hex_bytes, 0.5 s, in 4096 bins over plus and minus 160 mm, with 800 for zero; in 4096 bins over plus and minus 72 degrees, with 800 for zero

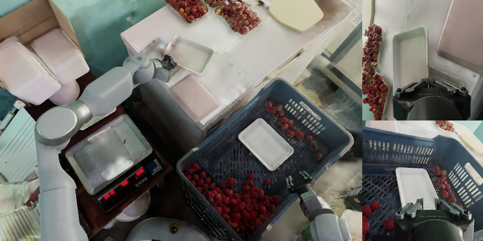R 411 1010 209, -4 62 78, 85 -39 35, 25. L -22 1026 671, 43 72 55, -33 69 -65, 4. Camera 1283, 0 93 36, 100 0 0

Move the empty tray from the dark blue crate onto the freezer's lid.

89266EB4C7947606FFC4C58B8707607D488C88CFB7
